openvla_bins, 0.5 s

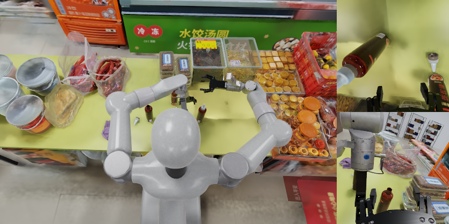R 203 -168 1178, -99 -12 12, 13 -98 15, 69. L 127 -55 1289, 27 34 90, -96 12 24, 70. Camera 1258, 1 -48 -88

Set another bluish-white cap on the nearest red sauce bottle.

128 128 128 128 128 128 255 76 157 196 102 92 121 255
